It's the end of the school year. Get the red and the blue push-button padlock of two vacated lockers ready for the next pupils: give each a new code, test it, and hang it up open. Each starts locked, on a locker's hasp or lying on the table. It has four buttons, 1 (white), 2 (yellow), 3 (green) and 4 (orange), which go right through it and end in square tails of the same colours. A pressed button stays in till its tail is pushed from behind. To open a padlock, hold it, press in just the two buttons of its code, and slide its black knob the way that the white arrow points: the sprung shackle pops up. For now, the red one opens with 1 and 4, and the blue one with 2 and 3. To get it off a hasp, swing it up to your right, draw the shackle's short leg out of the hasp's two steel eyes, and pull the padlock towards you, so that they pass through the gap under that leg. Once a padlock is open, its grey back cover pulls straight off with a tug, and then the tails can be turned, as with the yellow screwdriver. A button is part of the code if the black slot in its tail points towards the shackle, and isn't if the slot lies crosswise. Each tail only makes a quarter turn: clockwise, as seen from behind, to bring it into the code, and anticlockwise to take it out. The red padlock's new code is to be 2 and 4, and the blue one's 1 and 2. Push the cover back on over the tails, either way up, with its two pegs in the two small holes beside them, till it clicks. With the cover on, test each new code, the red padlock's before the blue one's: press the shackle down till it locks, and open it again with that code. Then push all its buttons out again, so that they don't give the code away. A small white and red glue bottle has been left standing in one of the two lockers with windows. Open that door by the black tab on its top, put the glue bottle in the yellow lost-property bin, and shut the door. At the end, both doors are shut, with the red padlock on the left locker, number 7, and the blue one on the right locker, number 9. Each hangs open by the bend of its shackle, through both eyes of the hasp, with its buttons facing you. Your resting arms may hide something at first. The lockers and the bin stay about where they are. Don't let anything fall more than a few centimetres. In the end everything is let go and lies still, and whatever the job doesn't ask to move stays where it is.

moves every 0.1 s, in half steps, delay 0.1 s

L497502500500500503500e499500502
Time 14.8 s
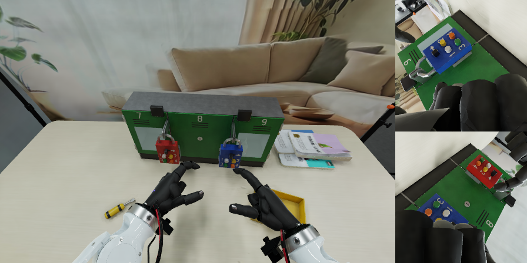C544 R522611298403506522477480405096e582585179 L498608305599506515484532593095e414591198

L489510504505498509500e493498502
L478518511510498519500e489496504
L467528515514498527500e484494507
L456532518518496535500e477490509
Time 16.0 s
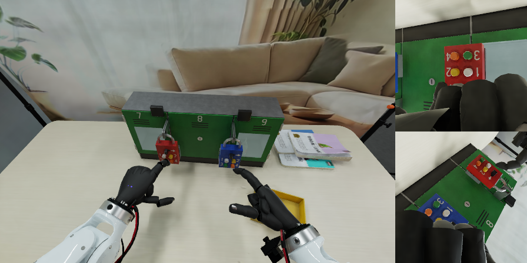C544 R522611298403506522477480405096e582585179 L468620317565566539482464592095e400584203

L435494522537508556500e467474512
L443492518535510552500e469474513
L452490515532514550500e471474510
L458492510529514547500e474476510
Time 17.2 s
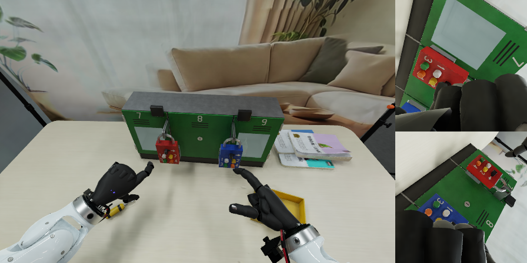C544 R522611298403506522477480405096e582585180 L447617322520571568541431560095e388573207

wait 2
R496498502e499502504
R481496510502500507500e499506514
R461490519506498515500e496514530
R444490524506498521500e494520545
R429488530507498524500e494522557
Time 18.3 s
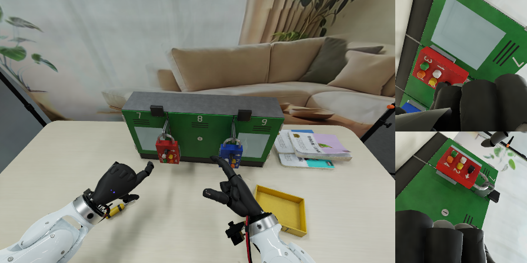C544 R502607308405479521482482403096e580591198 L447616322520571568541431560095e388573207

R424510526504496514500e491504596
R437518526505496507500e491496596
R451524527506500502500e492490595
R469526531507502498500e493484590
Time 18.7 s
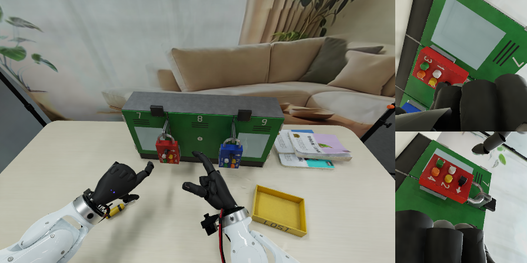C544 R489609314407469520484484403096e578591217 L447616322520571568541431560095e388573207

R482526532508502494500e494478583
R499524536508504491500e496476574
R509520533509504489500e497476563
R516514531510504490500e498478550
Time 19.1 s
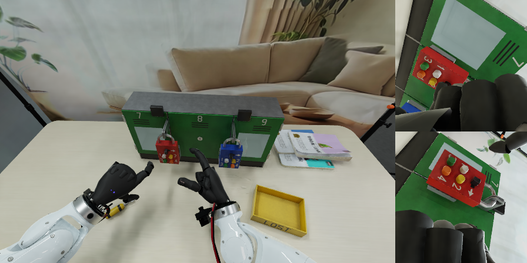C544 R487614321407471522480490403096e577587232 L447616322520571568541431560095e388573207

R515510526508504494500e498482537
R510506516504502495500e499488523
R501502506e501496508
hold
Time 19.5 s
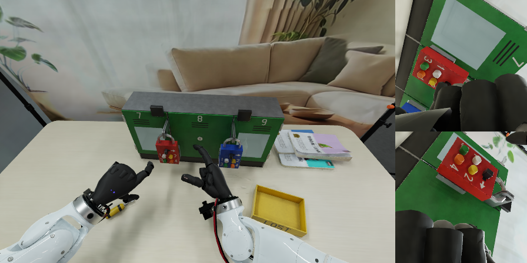C544 R490615325406474523478495403096e577584239 L447616322520571568541431560095e388573207

hold
hold
hold
R494496516500504500482
R489494535500508500482
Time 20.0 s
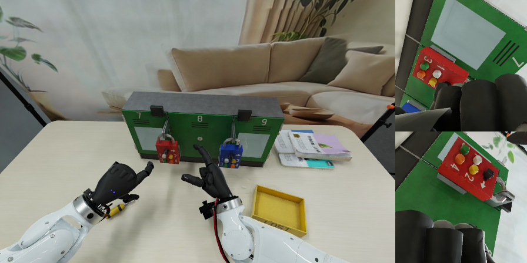C544 R490616326406474523477495403091e576584240 L447616322520571568541431560095e388573207

R486490545499508502478
R486490545497508500485
R484490541498506499478
R481488539500502500484
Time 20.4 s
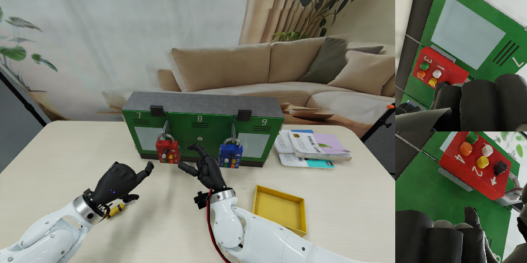C544 R487615333408474528472493404061e572584242 L447616322520571568541431560095e388573207

R479488532503498500500
R477486522504494501500
R480490515503492500500
R483492512501494498500
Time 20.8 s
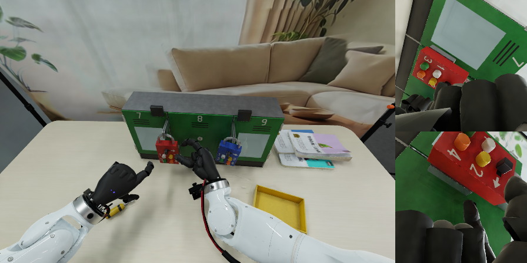C544 R482612339407474526475495403044e566583246 L447616322520571568541431560095e388573207

R485492509501494498500
R488492508502494501500
R491492508502496501500
R489494507503496500500
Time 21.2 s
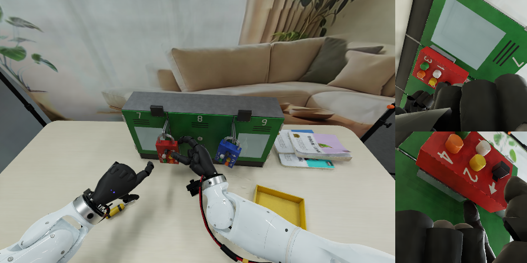C544 R479611340406474521479496402044e564582248 L447616322520571568541431560095e388573207

R488494505503494500500
R492496504
R496498502500498500489
R497500500500500500489
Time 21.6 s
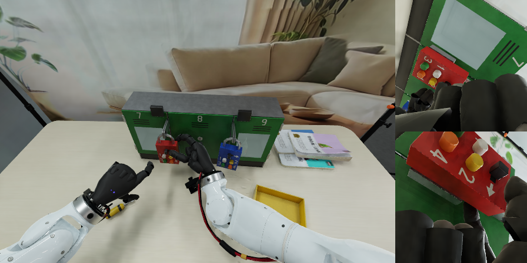C544 R477610341405473518482497402041e562582249 L447616322520571568541431560095e388573207

hold
hold
hold
hold
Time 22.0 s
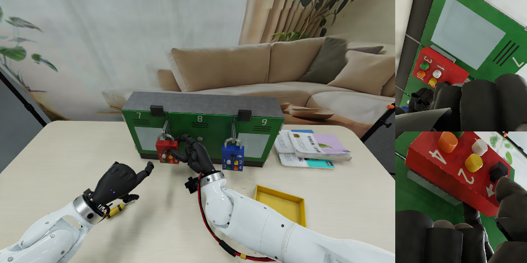C544 R477609341405473518482497402034e562582249 L447616322520571568541431560095e388573207

R500502500500500500468
R500500500500500500468
R500502500498500499482
R500502500498500499482
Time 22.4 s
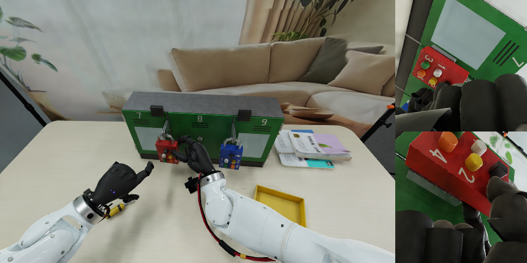C544 R477609341405473518482497402022e562582250 L447616322520571568541431560095e388573207

R501502498500500500482
hold
hold
hold
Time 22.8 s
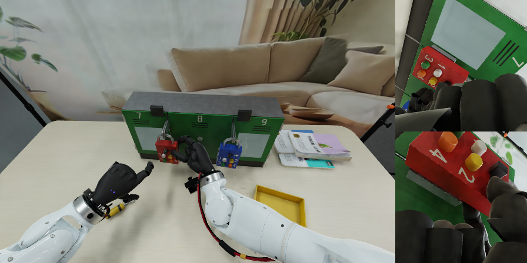C544 R477609341405473518482497402022e562582250 L447616322520571568541431560095e388573207

hold
hold
hold
hold
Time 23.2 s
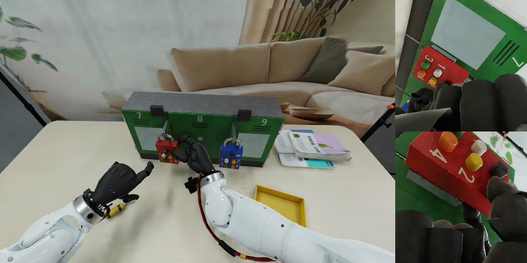C544 R477609341405473518482497402022e562582250 L447616322520571568541431560095e388573207

hold
hold
hold
hold
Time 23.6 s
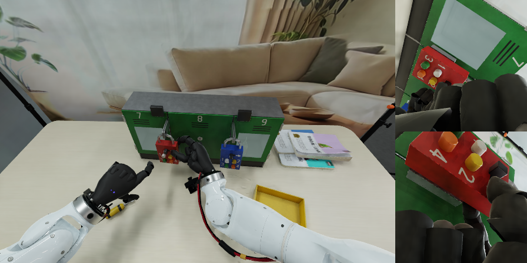C544 R477609341405473518482497402022e562582250 L447616322520571568541431560095e388573207

hold
hold
hold
hold
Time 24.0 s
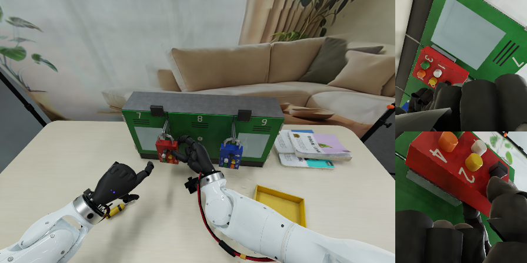C544 R477609341405473518482497402022e562582249 L447616322520571568541431560095e388573207

hold
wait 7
L520520511500504500500
L542538522
L545540521498504499500
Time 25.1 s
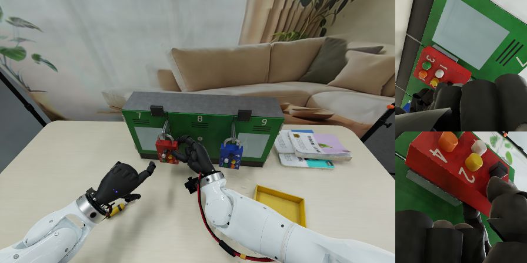C544 R477609341405473518482497402022e562582249 L449619324520571568542431559095e390575209

L543540523498506499500
L545544527500506500500
L543542523500506500500
L520524519
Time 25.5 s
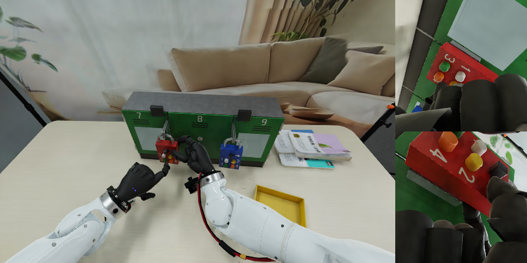C544 R477609341405473518482497402022e562582249 L459627328523571567544431558095e398582215

L505508519
L503502518
L506500515
L502500494
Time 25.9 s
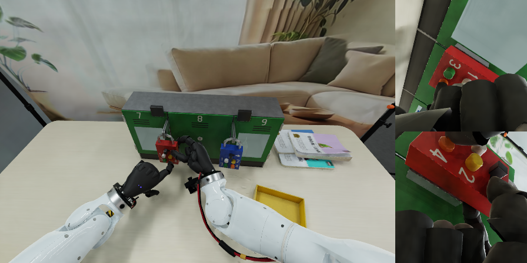C544 R477609341405473518482497402022e562582249 L460629332524571566545431557095e401583218

L499500473
L480478481
L462456499
L461454509
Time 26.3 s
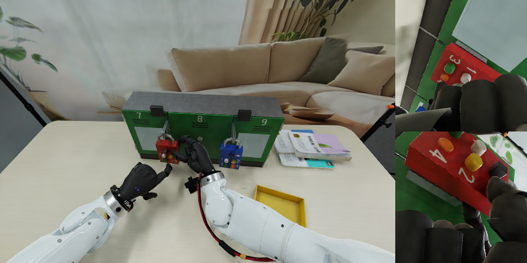C544 R477609341405473519482497402022e562582249 L458626330524571566545432558095e398582217

L484478510
L500496513
L503500518
L506500518
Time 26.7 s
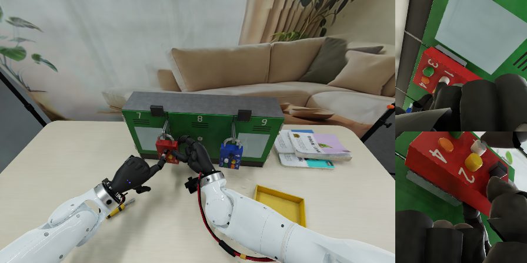C544 R477609341405473519482497402022e562582249 L454622332524571566545431557095e395580217

L501500496
L498500475
L489480478
L485458493
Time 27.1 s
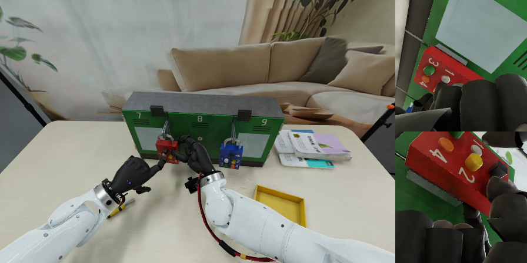C544 R477609341405473518482497402022e562582249 L454621331524571566545432557095e395579216

L494460513
L508476525
L514488517
L516498506
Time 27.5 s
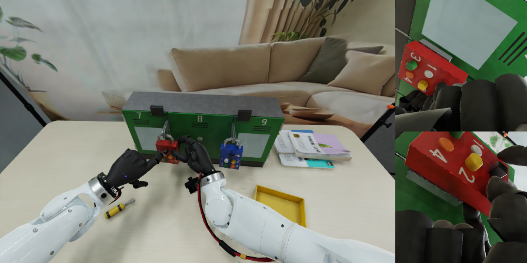C544 R477609341405473518482497402022e562582249 L453615333524571566545431557095e393577217

L519504495
L521500497
R500508500 L505492488
R500516500 L487486481
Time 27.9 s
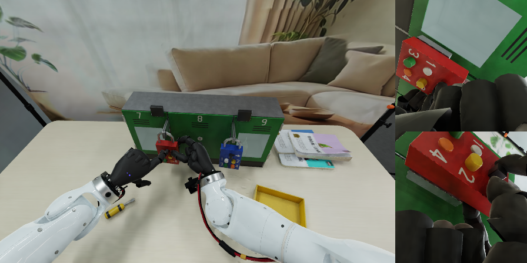C544 R478611341405474519482497402022e562582249 L456615333524571566545432557095e393578217

R495502503 L480478481
R496492505 L490478481
R498488506 L494480482
R498486506 L494484485
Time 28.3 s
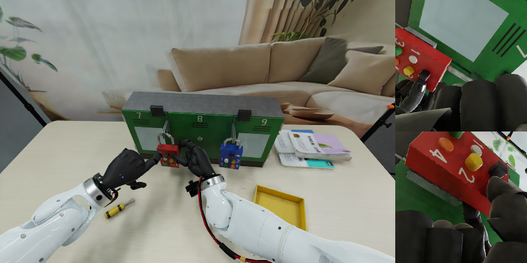C544 R478614341405475519482496402022e560583249 L453611329524571566545431557095e390575214

R498486506 L496488489
R496486505 L496488492
R496486505 L495488491
R496486505 L495488491
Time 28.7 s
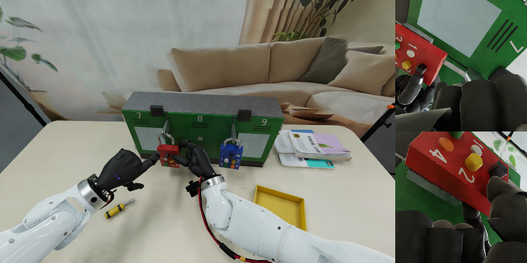C544 R478614341405475519482496402022e560583249 L452608327524571566545431557095e388573212

R499486504 L496492492
R499484504 L498496496
R498484506
R498484506
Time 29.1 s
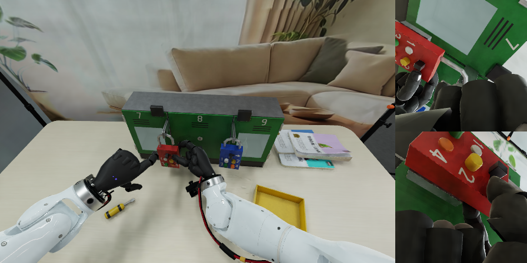C544 R477615341405475519482496402022e560583249 L452607326524571566545431557095e386572211

R498484506
R498484506
R498484506
R498484506
R498484506
R498484506
R499488504
R499492502
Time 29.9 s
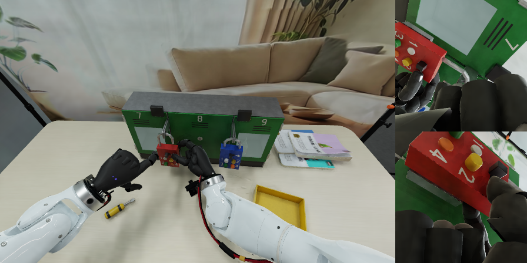C544 R477614341405474518482497402022e560582249 L452607326524571566545431557095e386572211

R499494502
R499496502
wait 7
R507496498497504485490 L490500497
R515492494493508471490 L482500493
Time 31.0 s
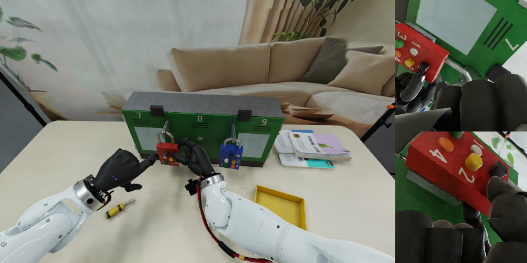C544 R477613341405476520481497402022e561582249 L451607326524571566545431557095e386571211

R517484488494508466490 L478500492
R515484489495506468490 L478500492
R513482490494504469490 L478500492
R512482492493502468490 L478500492
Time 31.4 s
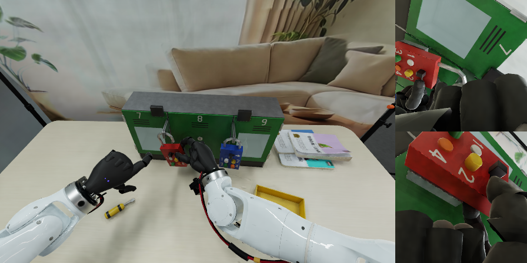C544 R481612340403501526474497403022e573579249 L447607324524571566545431557095e384569209

R512478492493500468490 L476500491
R512478495494500466490 L476500491
R511478496494498466490 L478502492
R509476495494494466490 L478502492
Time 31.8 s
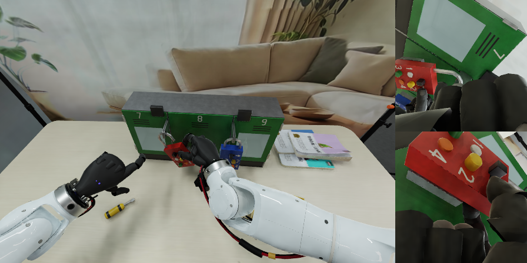C544 R484609340407526526472498404022e581572251 L442606323524571566545431557095e382566207

R510474498494492466490 L475502492
R510476500494494466490 L475502492
R509474502494492466490 L477502494
R506476502495490465490 L477502494
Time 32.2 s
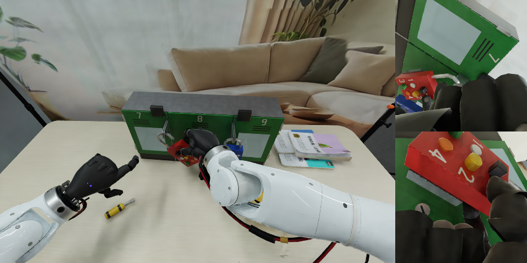C544 R486605339416550520477499403022e585563257 L438606321524571566545431557095e380563206

R506472505498492465490 L475502492
R505474504497490466490 L476502491
R499474504497488466490 L476502491
R502474507498490465490 L476502491
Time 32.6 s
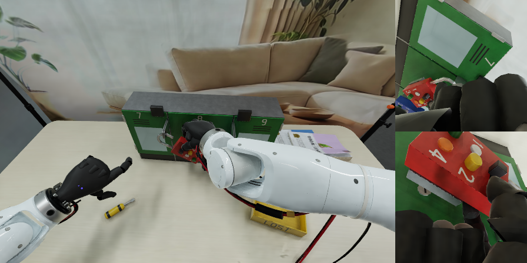C544 R487601340430570512483500401022e585552264 L433606319524571566545431557095e379561205

R499474507498490465490 L475502492
R498476509498488465490 L477502494
R497476510501488464490 L475502492
R497476510501488464490 L475502492
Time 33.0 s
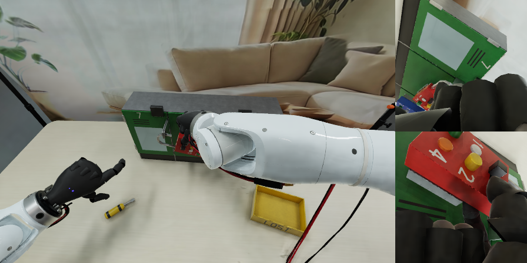C544 R487596341450586505491500400022e580538271 L429607318524571566545431557095e377558204

R495478509501488464490 L475502492
R495478509502488463490 L476500491
R475486505502494478490 L485502496
R456494503502500494490 L496502499
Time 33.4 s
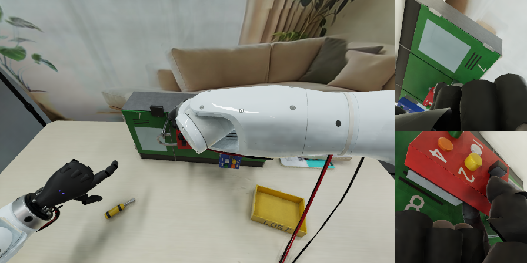C544 R485592342471596502500502400022e571527275 L424606316524571566545431557095e376556203

R467498499
R480492499
R494494485
R498496467
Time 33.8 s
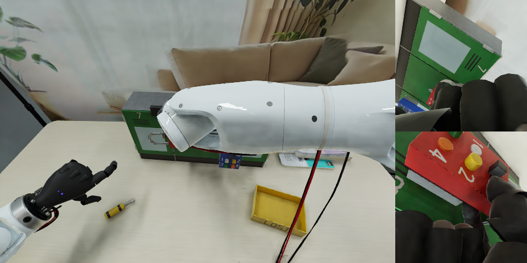C544 R479591342473596502499502400022e565525277 L424607316524571566545431557095e376555203

R502502473
R503502477
R505502478
R502502476
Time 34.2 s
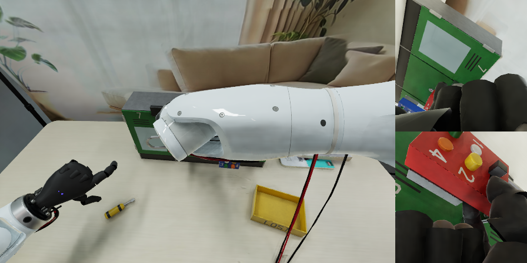C544 R479591336473596502499502400022e567525276 L424607316524571566545431557095e376555203

R504502480
R504500483
R504500485
R503502487
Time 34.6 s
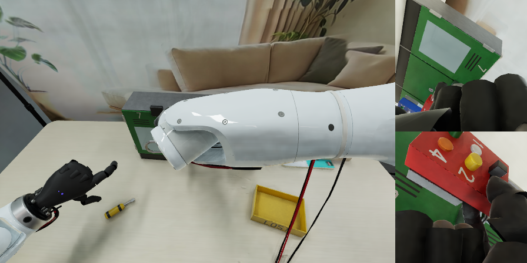C544 R479591332473596502499502400022e568525276 L424607316524571566545431557095e376555203

R504502485
R505502488
R504502495
R504502501
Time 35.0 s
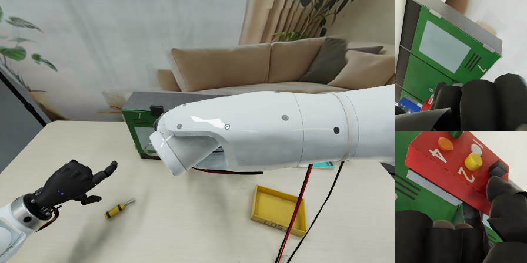C544 R479591330473596502500502400022e568524276 L424607316524571566545431557095e376555203

R504502501
R504502501
R504502501
R504502501
R504502501
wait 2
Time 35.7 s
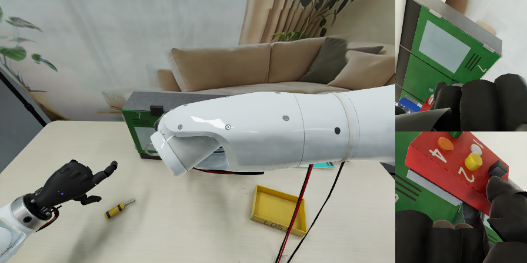C544 R479591330473596502499502400022e569525276 L424607316524571566545431557095e376555203

hold
R498520477486498504490 L508500496494502495500
R494540456474498507490 L518498494489502491500
R496540458475500505490 L517496496492502491500
R493536455476500507490 L517496496492504491500
R491538448471498510490 L518498494488504490500
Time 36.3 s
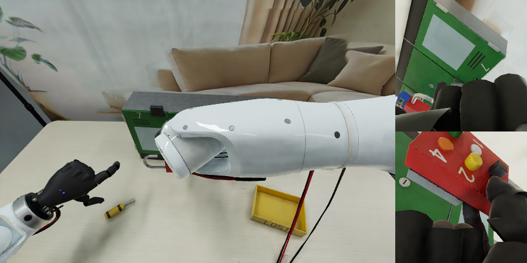C544 R479598323469594488500487401022e570528275 L427607315529573561542432561095e376555203

R493530455475498508490 L517496496491502492500
R493526455475500508490 L517496496491502492500
R489528444471498510490 L519496492488504490500
R493524455478498508490 L514496496491504492500
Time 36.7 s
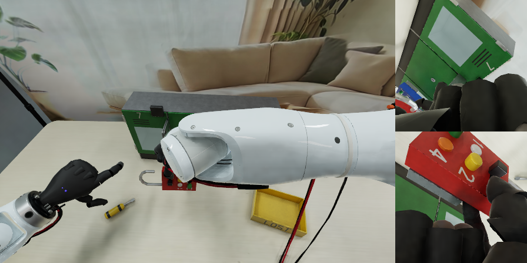C544 R477604312464588470503469405022e572533274 L431606314536576555538435565095e376555203

R491520454477500509490 L515498497491504492500
R487520440471500513490 L521498494488504490500
R491516454477498509490 L515498494491502492500
R490512453477498509490 L518496494491502492500
